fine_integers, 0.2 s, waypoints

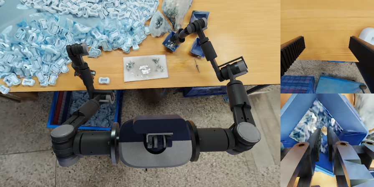R 746 -225 45, 39 8 -92, 92 5 39, 10. L 456 430 42, -6 3 -100, 2 -100 -3, 75. Camera 2 58 1090, 30 -1 -95, -3 -100 0
74594,-22457,4513,19590,20937,4913,1046,45633,42981,4159,-31094,-338,905,7478

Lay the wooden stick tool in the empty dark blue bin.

74582,-22422,4485,19594,20934,4916,1222,45638,42972,4160,-31093,-337,913,7478
